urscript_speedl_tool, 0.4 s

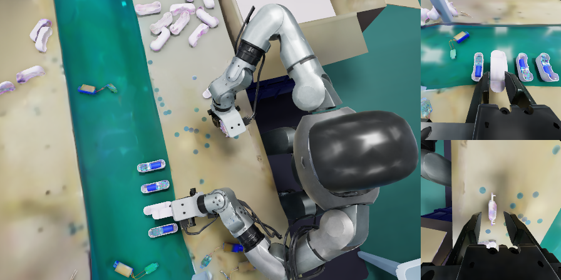R 44 795 233, 9 98 -19, -91 0 -42, 39. L -104 795 -29, -80 57 -18, -22 0 98, 25. Camera 864, 0 98 22, 100 0 0

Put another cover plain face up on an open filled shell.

speedl(in_tool([0.000, 0.002, 0.062, 0.01, 0.01, -0.01]), a=5) # right
rq_move(129) # right
speedl(in_tool([0.005, -0.049, 0.033, 0.00, 0.00, 0.00]), a=5) # left
rq_move(255) # left
